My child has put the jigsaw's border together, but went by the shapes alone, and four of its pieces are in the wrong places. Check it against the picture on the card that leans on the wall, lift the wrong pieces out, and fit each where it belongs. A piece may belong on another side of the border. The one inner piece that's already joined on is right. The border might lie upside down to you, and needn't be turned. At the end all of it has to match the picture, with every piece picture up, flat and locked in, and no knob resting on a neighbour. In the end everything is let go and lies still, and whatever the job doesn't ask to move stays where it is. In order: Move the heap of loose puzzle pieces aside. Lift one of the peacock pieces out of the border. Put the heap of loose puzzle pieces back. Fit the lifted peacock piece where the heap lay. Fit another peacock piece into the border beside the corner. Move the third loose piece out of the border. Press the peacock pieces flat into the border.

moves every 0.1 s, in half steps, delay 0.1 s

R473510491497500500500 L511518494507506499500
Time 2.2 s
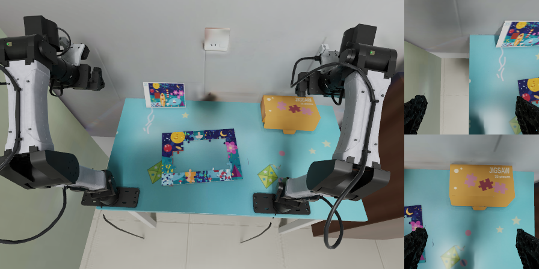C561 R592637364502588547600500496094 L416637370503588547600499495094

R448522482496498501500 L519538488515512496500
R427528476496498501500 L528546483522516495500
R424518471500502500500 L534530491533522494500
R426510471503506498500 L535518503538524493500
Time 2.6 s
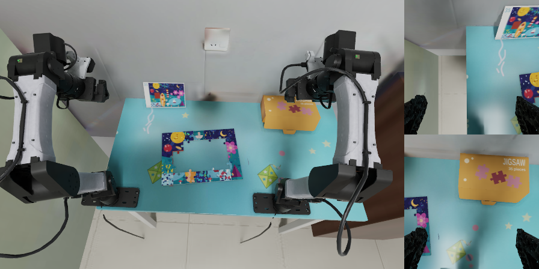C561 R583642362499591541600501501094 L418647365506588547600497492094

R432512475503508498500 L536518507538526493500
R435516475502510499500 L535516508538526493500
R436518477500512500500 L536516507538526493500
R437514478503512500500 L535510506539526492500
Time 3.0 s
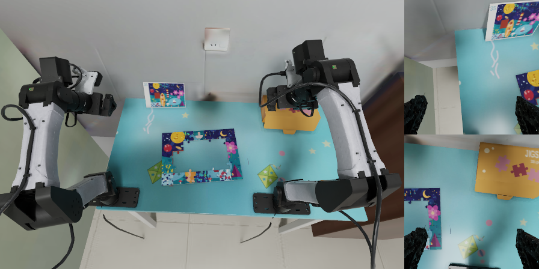C561 R569646357499592538600499505094 L422654362513582556598496482094

R434514478503512500500 L537506504539526492500
R433512476503512500500 L538504503539526492500
R436512477501512502500 L540502502538528493500
R437516478500514500500 L540498502538528493500
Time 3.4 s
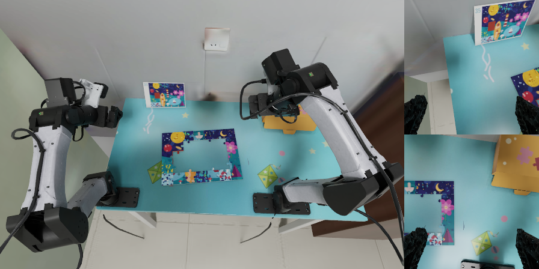C561 R556649352498593537600499507094 L427660360522573565596496473094

R435522480497514500500 L540496499538528493500
R434524481496512498500 L540494499538528493500
R433524479496512498500 L530486502529522495500
R430522479496512498500 L519478508523516497500
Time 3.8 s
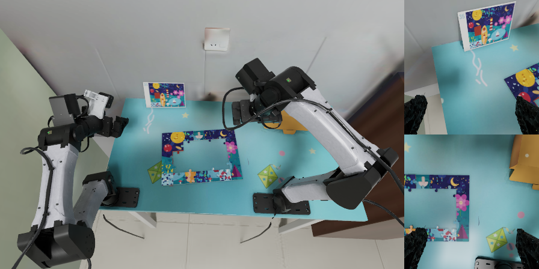C561 R544653348498594534600500507094 L432664358531563571593497463094

R433516479499510498500 L513476513516510498500
R430510482499510498500 L510482510512508499500
R426504484501510502500 L509486505510508500500
R426500484501508502500 L509486505509508498500
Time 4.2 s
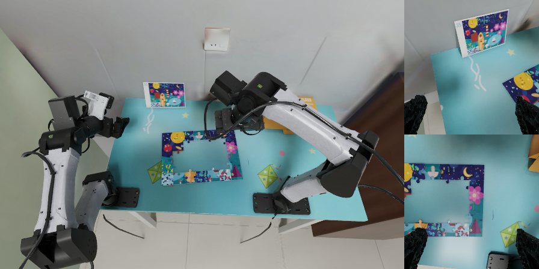C561 R531658344500596530600498507094 L432663358533559574592499460094

R428502480498508501500 L509486505509508498500
R427502481498508501500 L509488505509508498500
R431502481500506500500 L509488505509506498500
R456500483500506500500 L509488505509506498500
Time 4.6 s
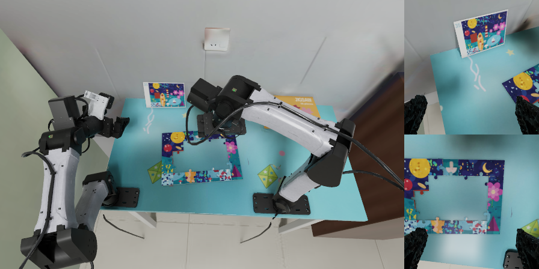C561 R518660340499596528600499508094 L433662358533559574592499460094

R466498486500506500500 L508488504509506498500
R469494489500506500500 L508488504509506498500
R466494489 L508488504509506498500
R470498488 L508486504509506498500
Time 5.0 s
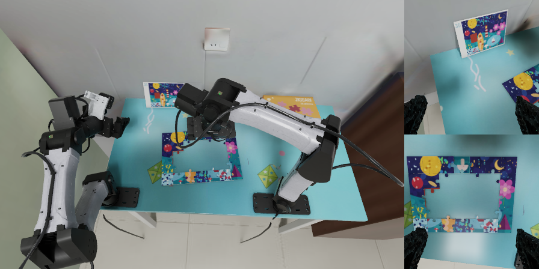C561 R511660339498596527600500507094 L433663358533559574592499460094

R480500488 L508486504509506498500
R484496490498502497500 L508486504509506498500
R484496490 L508486504509506498500
R486496488 L508486504509506498500
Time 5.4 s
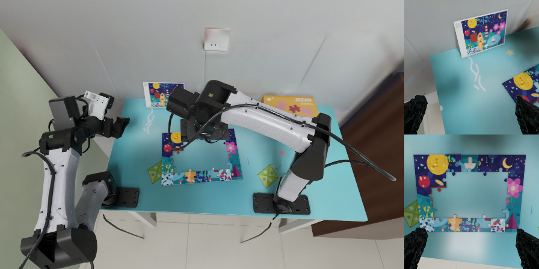C561 R507661338497596527600501506094 L433663358533559574592499460094

R488500484 L508486504509506498500
R493500485498502494500 L507488505507506499500
R499498488498502494500 L504492502504504499500
R504496489498502494500 L501496502
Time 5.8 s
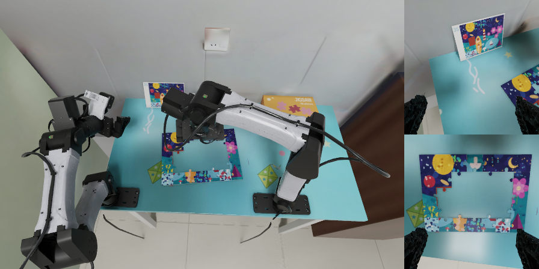C561 R504661337497596527600502506094 L433661359535557574591499458094

R507496489498502494500
R507496489498500494500
R508496491498500494500
R507496489498500494500
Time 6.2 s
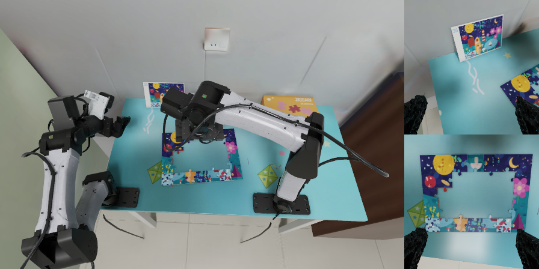C561 R503661337497596527600502506094 L434661359536556574590499457094

R507496489498500494500
R508496491498500494500
R508496491498500494500
R507496489498500494500
R507496489498500494500
R510496490498500494500
R510496490498500494500
R507496489498500494500
R507496489498500494500
R508496491498500494500
R510496490498500494500
R507496489498500494500
R507496489498500494500
R507496489498500494500
R510496490498500494500
R508496491498500494500
R508498491498500494500
R508498491498500494500
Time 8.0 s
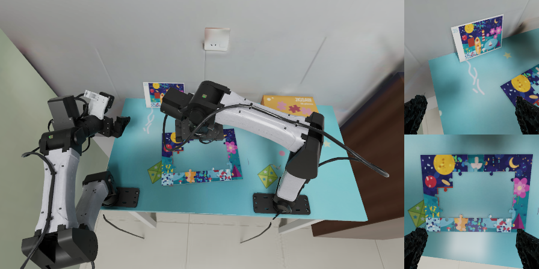C561 R503661337496596527600502506094 L434661359536557574590499457094

R508500491497500492500
R508500491497500492500
R511506489497490492500
R513512484495480494500
R515524480492460493493
R516530475491444495493
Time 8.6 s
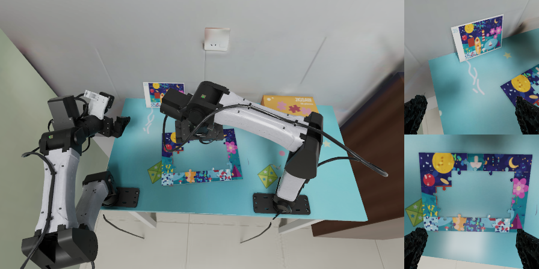C561 R504663336498597525599499510093 L434661359536557574590499457094

R512528473489424499489
R507526474488412501492
R506528472488402501489
R506534475488400501493
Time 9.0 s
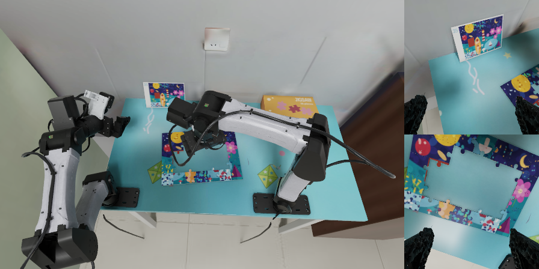C561 R507670332497598517590495543079 L434661359536557574590499457094

R506536475487398500489
R505534473489396499492
R505534473490394500489
R506536472492394499493
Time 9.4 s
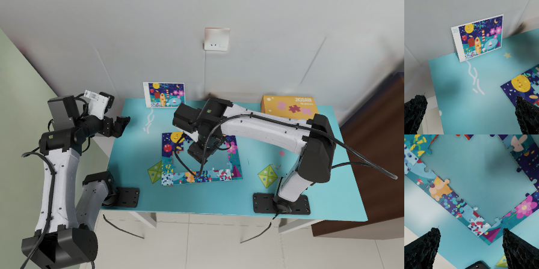C561 R509678328497600508560495580066 L434661359536557574590499457094

R506536472493396498500
R505536473495396497500
R497540477495408497500
R495546478495418497500
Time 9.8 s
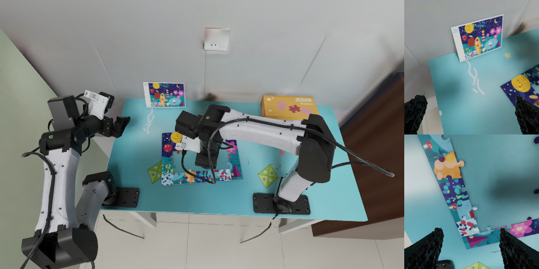C561 R511684326499600503516497599061 L434661359536557574590499457094

R486560476496444498500
R482574474494468499500
R481570476496486501500
R479560483495496504500
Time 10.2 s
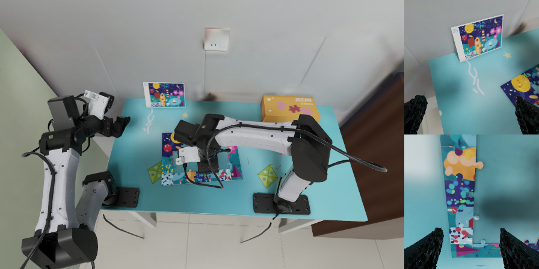C561 R510693323501600503491497600061 L434661359536557574590499457094

R482544486
R483536488
R489526486
R493518485
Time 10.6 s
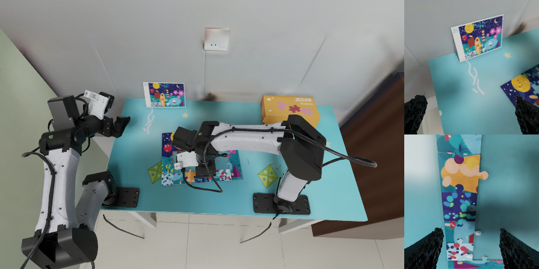C561 R508699323499600504489496599061 L434661359536557574590499457094

R498512484494502499500
R502512483493502498500
R503512485493502498500
R503512485493502498500
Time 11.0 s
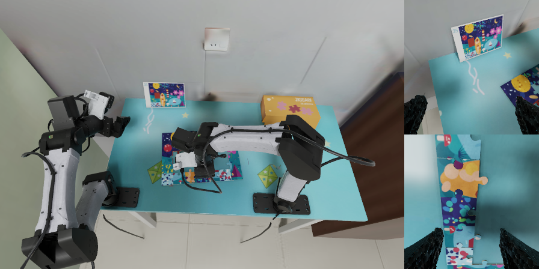C561 R507699323498600504489496599061 L434661359536556574590499457094

R503510485493502498500
R503510485493500498500
R503510485493500498500
R503510485493500498500
R503510485493500498500
R503510485493500498500
R503510485493500498500
R504510486494500499500
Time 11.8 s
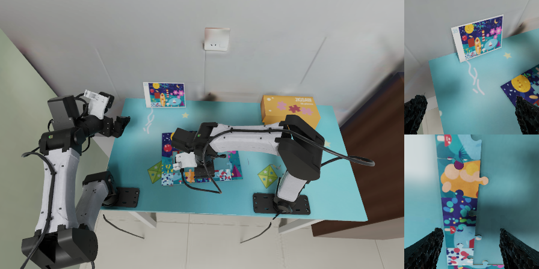C561 R507700322498600503490496599061 L434661359536556574590499457094

R505508491
R503504495
hold
hold
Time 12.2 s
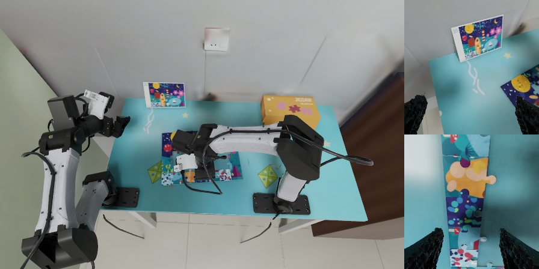C561 R508701321499600501489499599061 L434661359536556574590499457094

hold
R496508495
R493514495500502500500
R492518493
R493516495
R495516497500504500500
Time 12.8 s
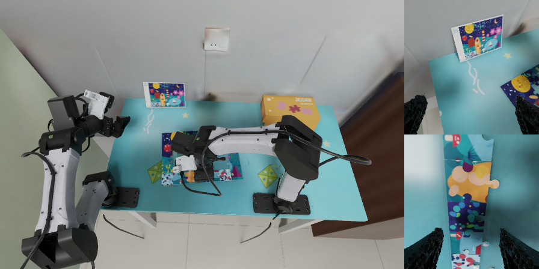C561 R507703320499600501490499599061 L434661359536556574590499457094

R493516498
R492518496
R493520495
R495514497
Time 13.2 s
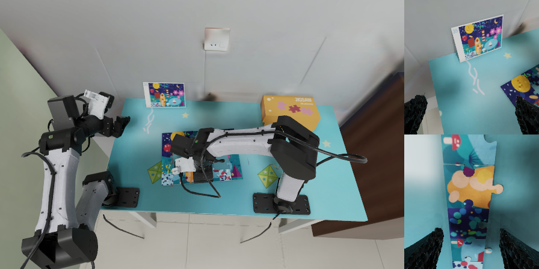C561 R506705320499600501491499600061 L434661359536556574590499457094

R496508498
R496504501
R498502501
hold
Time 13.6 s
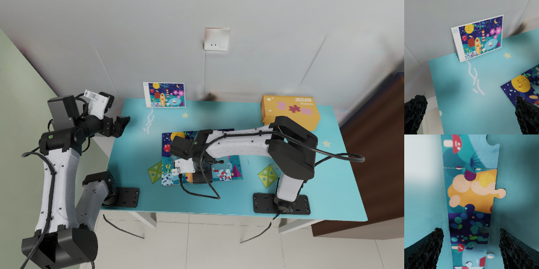C561 R506706319498600501492498600061 L434661359536556574590499457094

hold
R501502502499500496500
R501504502
R503506500498500494500
R503506500498500494500
R503504500
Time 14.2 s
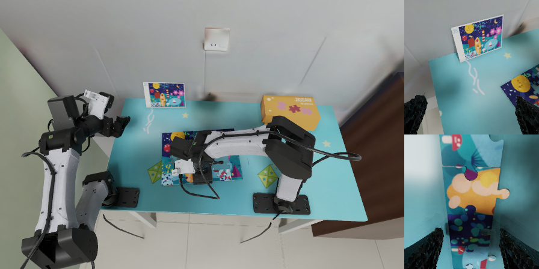C561 R506707319500600501492499600061 L434661359536556574590499457094

R501502502498500494500
R501500502
R501500502
R501500502
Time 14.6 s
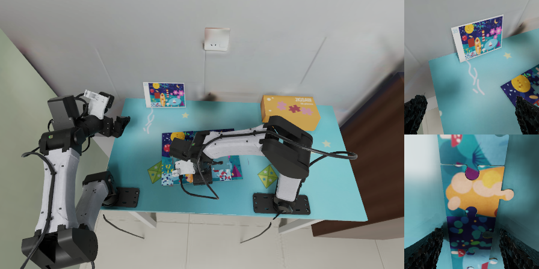C561 R507709319502600500492500600061 L434661359536556574590499457094

R501502502
R503506500
R502510499
R502508499
R502508499
R502508499
R502508499
R502508499
R502508499
R502508499
R502508499
R500504500
R500500500500500500500
R500500500500500500471
R500500500500500500471
R502500499500500500485
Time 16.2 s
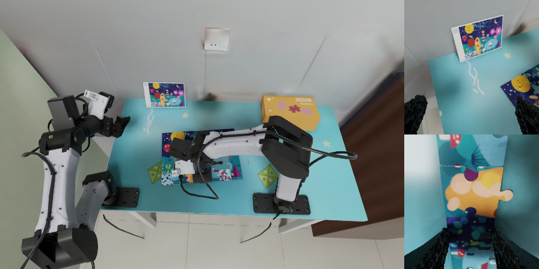C561 R506709319502600500492500600046 L434661359536556574590499457094

R502500499500500500488
R502500499500500500488
R502500499500500500488
R497486500501500504490
R494474502503500508490
R488456504505500516490
R484440505507500522490
R486434508508520519490
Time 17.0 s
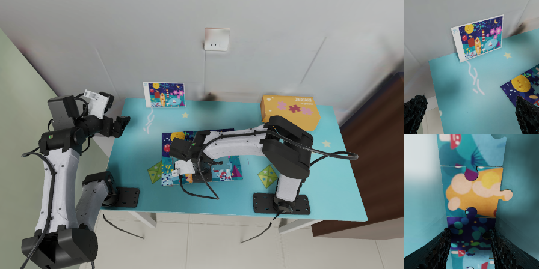C561 R506708319500600501492499600044 L434661359536556574590499457094

R491438512506542513490
R502446519501566504490
R510446525498582501490
R514442534498594501490
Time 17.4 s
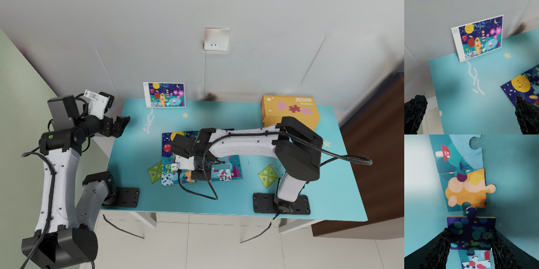C561 R505702320495600502511498599044 L434661359536556574590499457094

R523444538497600500490
R528446542497604500490
R528444542497604500490
R528446542498602501490
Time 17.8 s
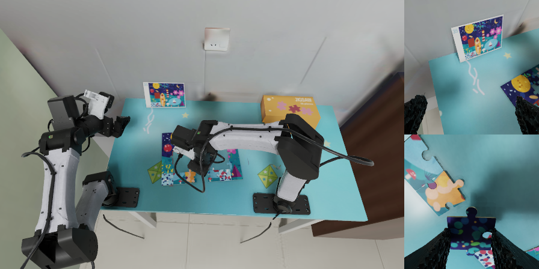C561 R507699324497600502554500584044 L434661359536556574590499457094

R527444540498602501490
R528446539497602502490
R528446539498604504490
R528448539498604504490
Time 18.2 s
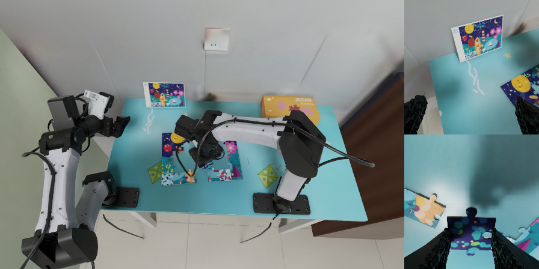C561 R510696330499600501588501548044 L434661359536556574590499457094

R528446539499604506490
R527446540499602506490
R529446540501602507490
R529450540501602507490
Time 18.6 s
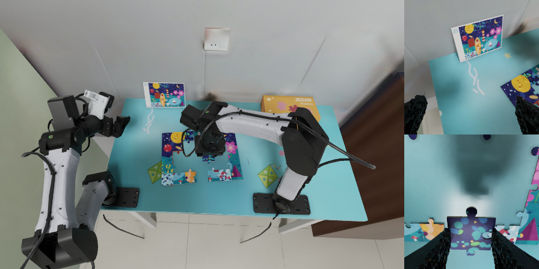C561 R513693335498600500600502501044 L434661359536556574590499457094

R529452540501602507490
R528454542502602509490
R528456542503604508490
R519474534505590509490
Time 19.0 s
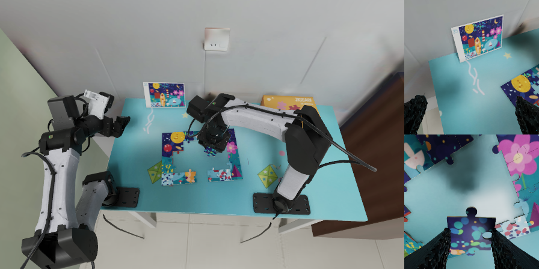C561 R516691341496600501588504453044 L434661359536556574590499457094

R508492527506578508490
R496516518508556507490
R493536513507538505490
R487540513508526504490
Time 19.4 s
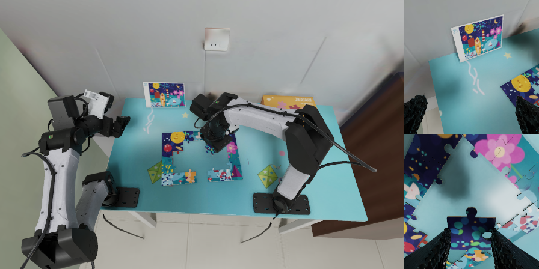C561 R517694343495600502567505426044 L434661359536556574590499457094

R486540514507518502490
R484532512507512502490
R487526510506508501490
R493512511506506501490
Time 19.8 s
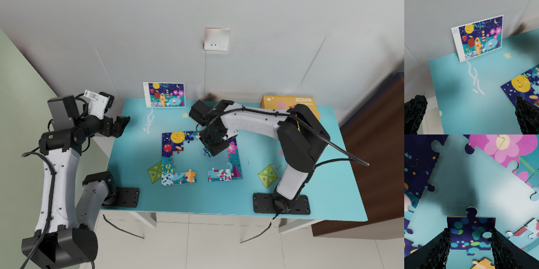C561 R515700343494600503560506420044 L434661359536556574590499457094

R497504510
R502500509
R503500508
R505500506
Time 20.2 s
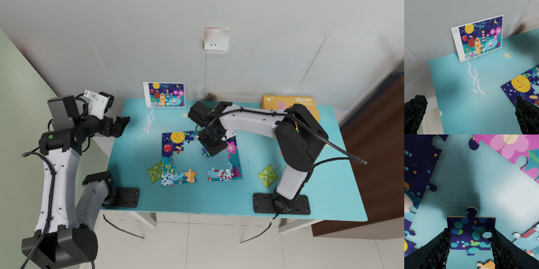C561 R514701344492600504558508419044 L434661359536556574590499457094

R507500505
R507500505
R507500505
R507500505
R507500505
R507500505
R505500503
R505500503
R505500503
R504500502
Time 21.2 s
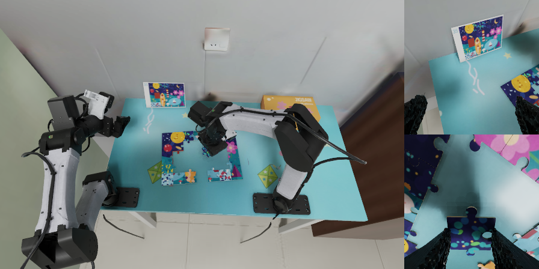C561 R514701344493600505558508419044 L434661359536556574590499457094

R504500502
R504500502
R504500502
R504500502
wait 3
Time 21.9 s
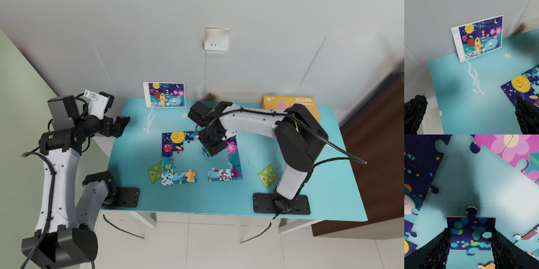C561 R514701344493600505558508419044 L434661359536556574590499457094

hold
R506504498498498497490
R509510495496498495490
R509516495495498494490
R511518494494498492490
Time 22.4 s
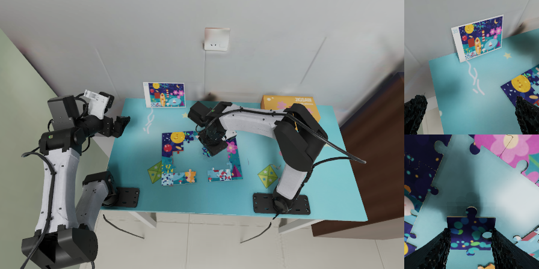C561 R515702344494600505558508419044 L434661359536556574590499457094

R511518494494498492490
R509518495494498492490
R509516495495498494490
R509516495495498494490
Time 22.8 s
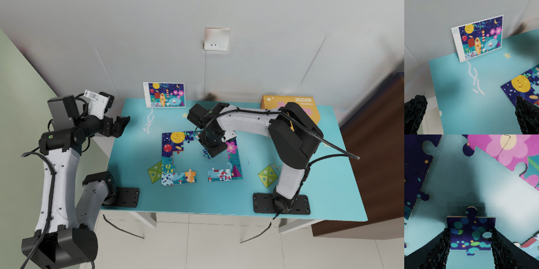C561 R515705344497600503558504419044 L434661359536556574590499457094

R509514495495498494490
R511516494494498492490
R509514495495498494490
R509510495496498495490
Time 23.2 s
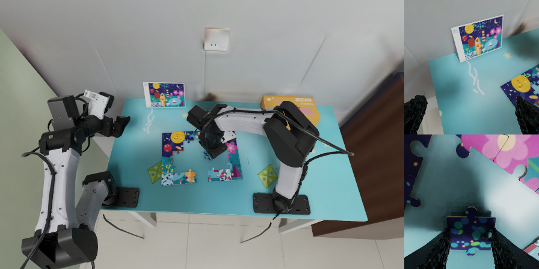C561 R516708343500600501558500419044 L434661359536556574590499457094

R508506497
R508506497496498495490
R503504498498498497490
R499504498497500500490
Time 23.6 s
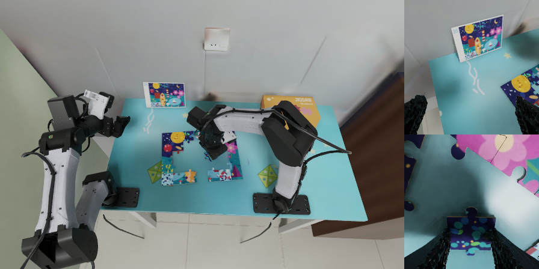C561 R517708343501600500558499419044 L434661359536556574590499457094

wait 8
R500504500499500498522
R499504498499500498522
R499502498499500498516
R498504501
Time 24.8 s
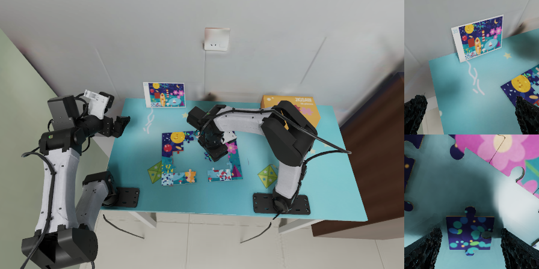C561 R517708343502600499558499419064 L434661359536556575590499457094

R498504501
R498504501
R492494506502500503500
R487484510505500506500
R483468514509498511500
R480452516512498516500
R476438519516498520500
R475424520519500524500
R475422520515478522500
R481432518511456517500
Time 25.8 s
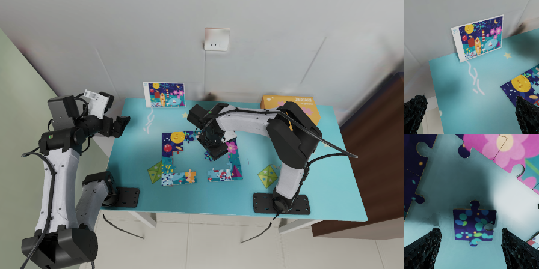C561 R516705344497600503559504419065 L434661359536556575590499457094

R485438520506432511500
R491440515502414506500
R495440517498404504500
R498448514496400501500
